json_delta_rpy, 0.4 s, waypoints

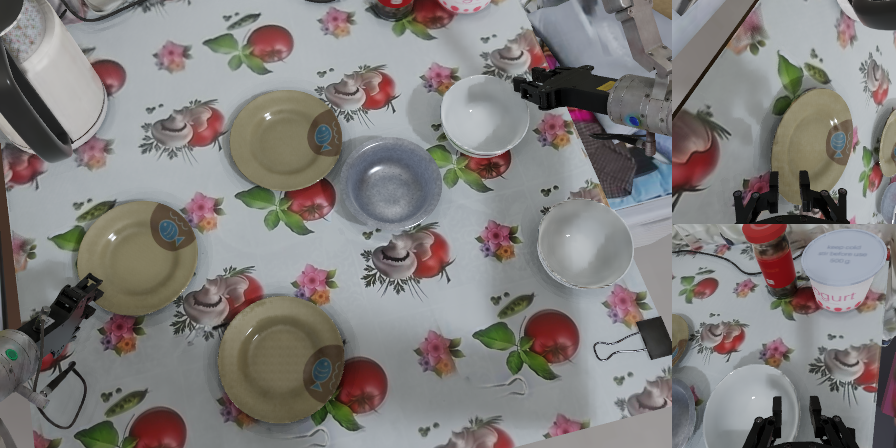R 544 -313 101, 68 39 -62, 33 -92 -21, 27. L 404 292 57, 52 -34 -79, 51 -62 60, 20. Camera 133 52 878, 34 -9 -94, -24 -97 0

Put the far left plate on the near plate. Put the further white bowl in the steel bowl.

{"right": {"position": {"x": 5.3, "y": -0.4, "z": -10.6}, "rotation": {"roll": 1.1, "pitch": 1.1, "yaw": 0.1}}, "left": {"position": {"x": -1.9, "y": 0.6, "z": -12.1}, "rotation": {"roll": -3.2, "pitch": 9.0, "yaw": -1.9}, "grip": 0.27}}
